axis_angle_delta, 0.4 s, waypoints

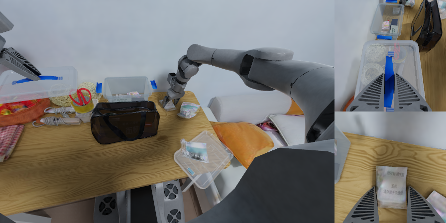R 484 -224 16, 24 6 -97, 23 -97 0, 82. L 446 374 269, 12 -38 -92, -98 -19 -5, 23. Base. Head -15 49. Camera -115 9 633, 64 -24 -73, -21 -97 14

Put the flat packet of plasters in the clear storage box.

right position: 0.0 0.0 0.0; rotation: -0.59 0.00 -0.80 0.1; gripper: 7.4
left position: 0.0 0.0 0.0; gripper: 1.9
base: 0.0 0.0 0.0
head: 0.0 -0.1
